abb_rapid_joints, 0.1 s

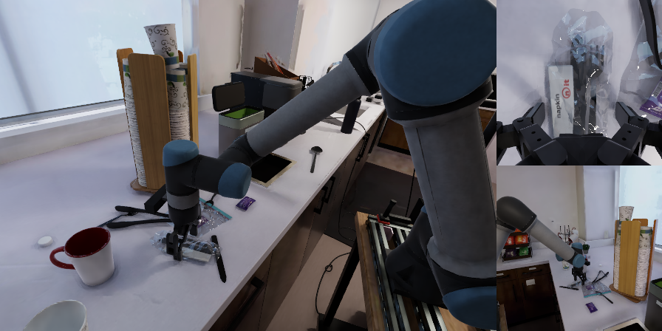R joints -180 -58 103 -135 -90 -4, 605 128 13, 0 0 -100, 5 -100 0, 85. Camera 339 538 536, 23 -84 -48, -95 -30 8
MoveAbsJ [-180.5,-58.1,102.9,-135.1,-90.2,-3.6], vmax, fine, tool0;
g_MoveTo 84.9;

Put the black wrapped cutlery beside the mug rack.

MoveAbsJ [-180.5,-58.2,103.0,-135.1,-90.2,-3.6], vmax, fine, tool0;
g_MoveTo 81.5;
